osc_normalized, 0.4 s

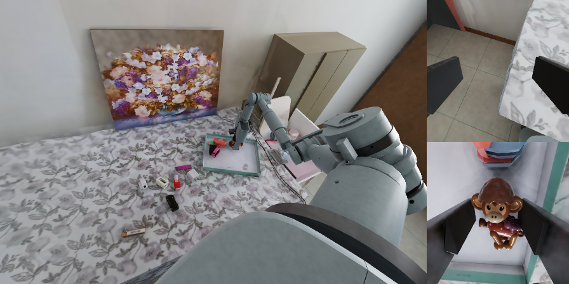R 437 -765 31, -2 6 -100, 65 -76 -6, 54. L 526 399 109, 69 0 -73, 0 -100 0, 88. Base. Head -48 52. Camera 106 -43 862, 37 -56 -74, -72 -67 15

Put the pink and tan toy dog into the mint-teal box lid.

[0.007, 0.002, -0.038, -0.001, -0.004, -0.002, -0.56, 0.000, 0.000, 0.000, 0.000, 0.000, 0.000, -0.98, 0.000, 0.000, 0.000, 0.000, 0.000]
